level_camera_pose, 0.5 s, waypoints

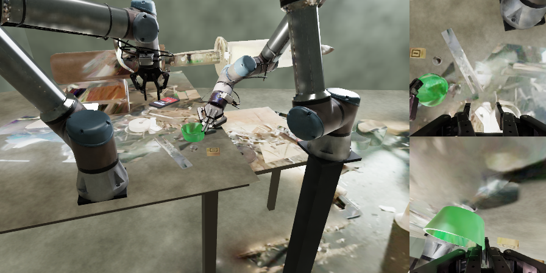R 0 525 958, -38 52 -77, 93 24 -29, 6. L -195 390 968, 0 100 -1, -100 0 -8, 42. Camera 876, 0 50 87, 100 0 0
R500631490462552423593524471006 L451597492500600499400500492042

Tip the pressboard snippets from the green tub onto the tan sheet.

R500632489462552423593524471034
